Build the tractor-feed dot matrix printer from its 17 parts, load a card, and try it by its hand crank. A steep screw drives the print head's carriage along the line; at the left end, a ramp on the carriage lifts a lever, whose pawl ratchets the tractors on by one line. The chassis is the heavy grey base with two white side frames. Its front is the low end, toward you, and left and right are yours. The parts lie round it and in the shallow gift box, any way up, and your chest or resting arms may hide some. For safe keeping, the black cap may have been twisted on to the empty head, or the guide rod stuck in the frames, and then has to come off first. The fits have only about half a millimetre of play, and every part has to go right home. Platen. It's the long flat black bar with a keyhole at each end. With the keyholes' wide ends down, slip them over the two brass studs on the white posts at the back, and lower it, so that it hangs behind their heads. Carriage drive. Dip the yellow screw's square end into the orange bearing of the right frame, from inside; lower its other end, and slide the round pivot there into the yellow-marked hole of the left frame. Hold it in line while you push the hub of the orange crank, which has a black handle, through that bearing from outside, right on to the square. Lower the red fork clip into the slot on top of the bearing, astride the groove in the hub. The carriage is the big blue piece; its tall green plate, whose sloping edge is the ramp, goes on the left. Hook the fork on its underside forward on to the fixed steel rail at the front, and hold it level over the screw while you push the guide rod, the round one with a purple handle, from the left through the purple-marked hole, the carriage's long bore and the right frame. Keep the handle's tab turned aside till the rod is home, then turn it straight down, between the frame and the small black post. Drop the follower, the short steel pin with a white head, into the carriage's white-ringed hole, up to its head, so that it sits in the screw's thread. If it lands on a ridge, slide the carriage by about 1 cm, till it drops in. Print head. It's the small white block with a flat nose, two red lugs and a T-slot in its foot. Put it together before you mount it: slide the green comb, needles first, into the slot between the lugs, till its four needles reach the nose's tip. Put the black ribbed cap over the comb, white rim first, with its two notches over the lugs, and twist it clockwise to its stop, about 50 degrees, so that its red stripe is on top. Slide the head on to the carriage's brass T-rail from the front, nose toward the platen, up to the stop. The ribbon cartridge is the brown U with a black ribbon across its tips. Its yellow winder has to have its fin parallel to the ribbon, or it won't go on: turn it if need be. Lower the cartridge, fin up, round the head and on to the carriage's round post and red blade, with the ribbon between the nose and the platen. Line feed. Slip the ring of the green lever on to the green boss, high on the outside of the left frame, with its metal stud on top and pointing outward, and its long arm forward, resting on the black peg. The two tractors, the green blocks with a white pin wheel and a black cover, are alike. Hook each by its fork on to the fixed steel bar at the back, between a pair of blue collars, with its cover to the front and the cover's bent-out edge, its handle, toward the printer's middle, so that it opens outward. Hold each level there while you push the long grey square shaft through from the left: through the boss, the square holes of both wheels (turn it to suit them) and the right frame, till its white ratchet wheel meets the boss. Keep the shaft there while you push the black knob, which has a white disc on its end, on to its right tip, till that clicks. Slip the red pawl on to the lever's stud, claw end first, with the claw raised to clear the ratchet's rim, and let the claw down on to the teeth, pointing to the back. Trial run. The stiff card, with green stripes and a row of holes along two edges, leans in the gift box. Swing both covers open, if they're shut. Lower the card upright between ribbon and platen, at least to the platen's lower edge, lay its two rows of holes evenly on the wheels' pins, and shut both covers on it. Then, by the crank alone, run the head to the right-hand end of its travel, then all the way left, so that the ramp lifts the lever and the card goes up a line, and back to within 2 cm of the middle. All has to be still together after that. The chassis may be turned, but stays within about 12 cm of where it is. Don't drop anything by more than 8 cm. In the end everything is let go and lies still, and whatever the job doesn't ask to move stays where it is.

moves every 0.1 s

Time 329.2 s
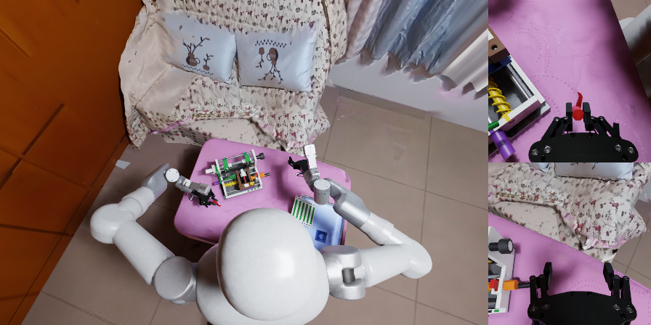C568 R556759362485557581598498519069e627716257 L458793316571563468462496407014e393698281

L503494506492484494490
L503493507492484493490
L502493507492484493490
L500493507492484493490
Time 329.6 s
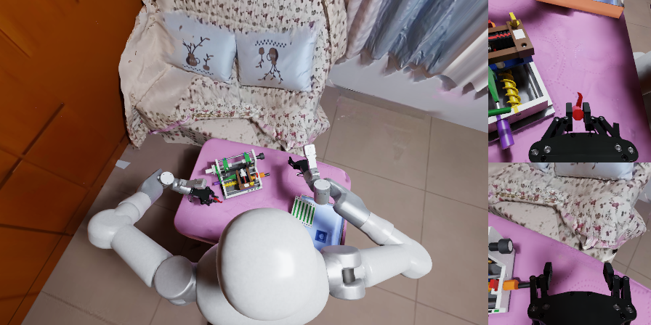C568 R556759362485557581598498519069e627716257 L460789319584551481486486402014e390700277

L500492507491485492490
L499492507491485492490
L498493508491485492490
L497492508491485491490
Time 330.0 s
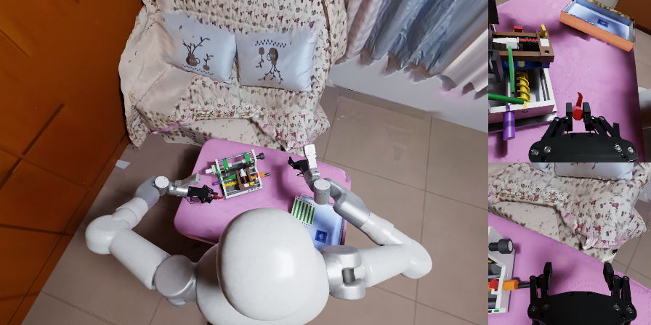C568 R556759362485557581598498519069e627716257 L460785322592538494505473404014e388703273

L496492508491486491490
L494493508490487491490
L493493508490487491490
L492493508491487491490
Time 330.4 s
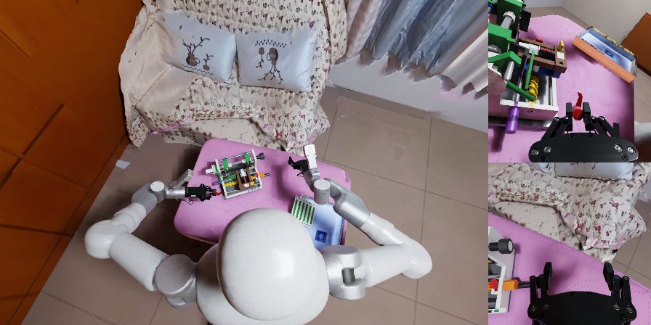C568 R556759362485557581598498519069e627716257 L458781326596525508519458411014e387705270

L491492508491487490490
L491492508490487489490
L489494507490488489490
L488494507491488489490
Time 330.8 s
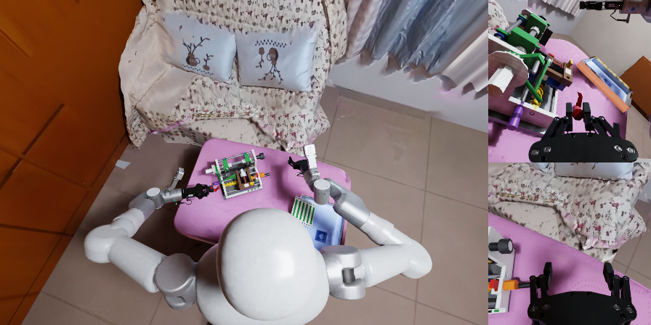C568 R556759362485557581598498519069e627716257 L455777330597512523526443422014e386707266

L487494508491488489490
L487494508490488489490
L487495508490488488490
L487495507491489487490
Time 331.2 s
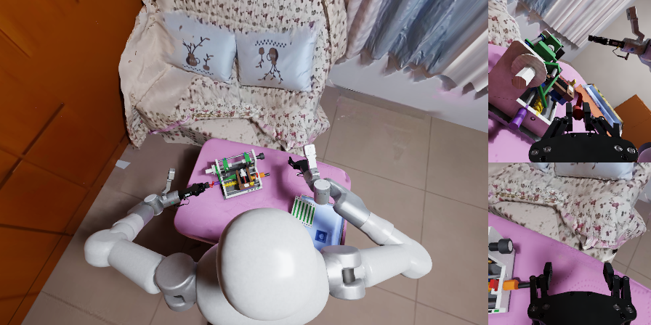C568 R556759362485557581598498519069e627716257 L450774334592500539527428436014e385710263

L487497508491489488490
L487498509491489488490
L488498510491489488490e501513488
L489500511491489488490e501514488
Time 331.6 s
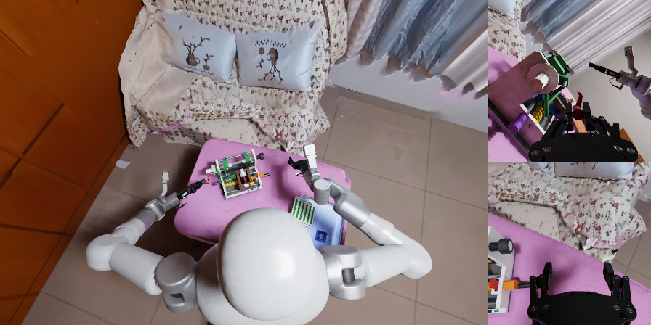C568 R556759362485557581598498519069e627716257 L445773339584490554522416450014e386713260

L490501512492488487490
L493503511492490487490
L498503507495495492490
L500502507496496495490e503511492
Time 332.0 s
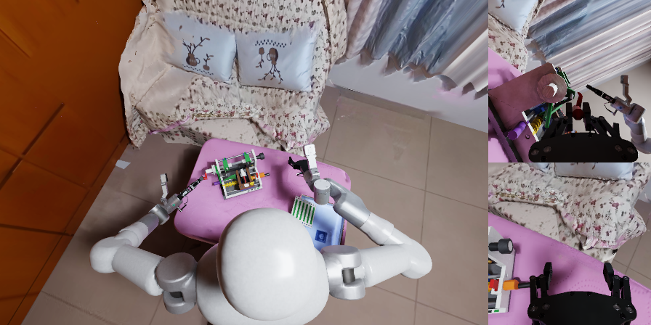C568 R556759362485557581598498519069e627716257 L443774343575485564515409461014e387717258

L501501509496495494490e503512490
L501502507496494493490
L501502504497497496490
L504500502
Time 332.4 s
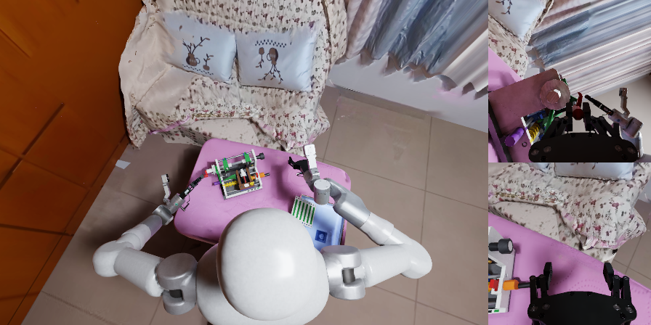C568 R556759362485557581598498519069e627716257 L444774345570483569511406466014e388720256

L505499503500499499490e502507493
L507499504e503509492
L505501503
L503500501
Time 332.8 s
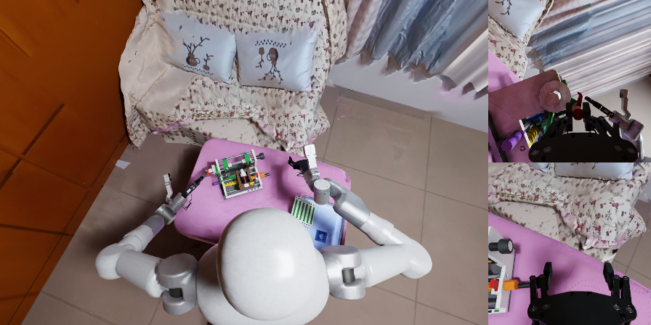C568 R556759362485557581598498519069e627716257 L446774347570483569510406466014e388723254

hold
hold
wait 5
L501501501499501500490
L503502501499503499490
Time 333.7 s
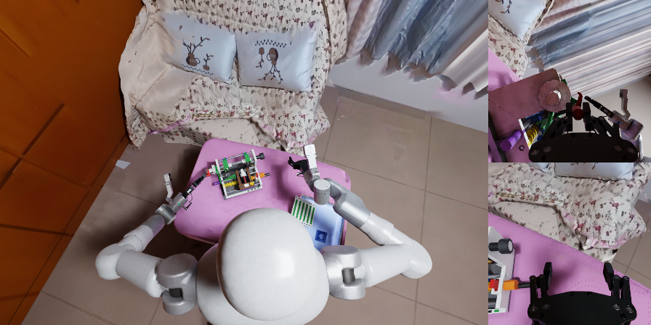C568 R556759362485557581598498519069e627716257 L446774346571483569510406467014e388723254

L505500503
L507499504
L507499503e502505495
L507499502e502506494
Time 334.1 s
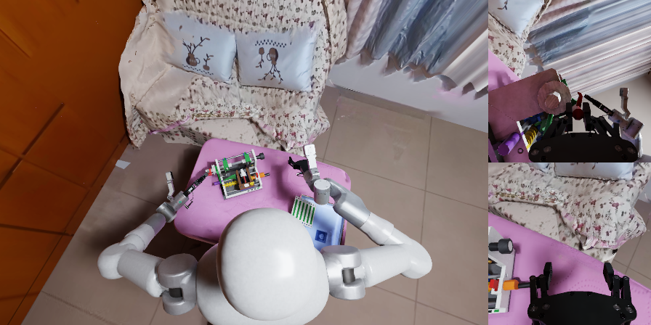C568 R556759362485557581598498519069e627716257 L449774348572483568509406467014e389724254

L507500501
L508500502
L508500502
L508500502
